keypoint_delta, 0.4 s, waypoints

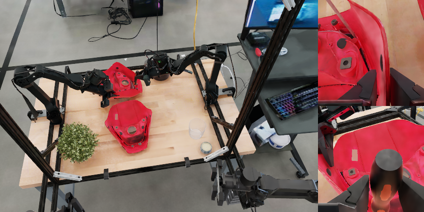R -126 1003 1013, -93 35 7, 14 15 98, 23. L -255 1068 924, 65 70 28, 8 30 -95, 7. Camera 1172, 0 79 62, 100 0 0

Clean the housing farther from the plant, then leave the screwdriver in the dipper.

R504510502498486520492482475 L500500500499498507501502494
